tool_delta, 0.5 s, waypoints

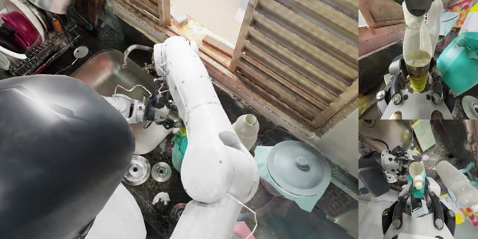R 22 806 405, 11 99 1, 99 -11 6, 26. L 29 904 404, 99 -2 -10, -10 0 -99, 50. Camera 1179, 0 92 40, 100 0 0

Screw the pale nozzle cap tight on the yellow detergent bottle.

R499499505500495542474 L500500500500500500458
